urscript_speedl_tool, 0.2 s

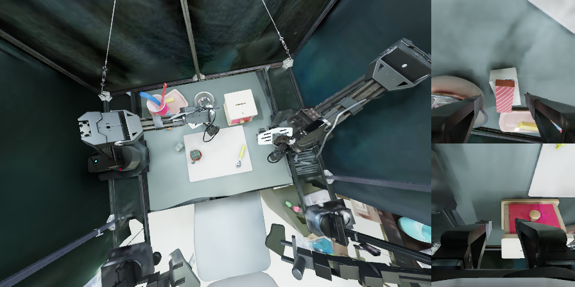R 240 584 171, -11 87 48, -98 0 -21, 30. L -102 670 278, -28 89 36, -77 2 -64, 54. Camera 715, 0 99 16, 100 0 0

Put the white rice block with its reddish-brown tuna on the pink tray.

speedl(in_tool([0.000, 0.000, 0.000, 0.00, 0.00, 0.00]), a=5) # right
rq_move(130) # right
speedl(in_tool([0.018, 0.001, 0.036, 0.00, 0.00, 0.00]), a=5) # left
rq_move(27) # left
